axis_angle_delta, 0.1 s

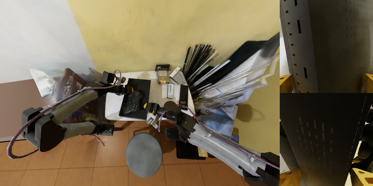R 156 -50 342, 32 83 -46, 9 46 88, 51. L 279 92 333, 19 -72 -67, -11 -69 72, 74. Camera 27 -24 874, 41 5 -91, 6 -100 -3

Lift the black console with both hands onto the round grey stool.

right position: -1.1 0.6 5.5; rotation: 0.73 -0.42 -0.54 5.0; gripper: 4.8
left position: -3.1 -1.6 4.6; rotation: -0.56 -0.29 -0.78 6.7; gripper: 7.0
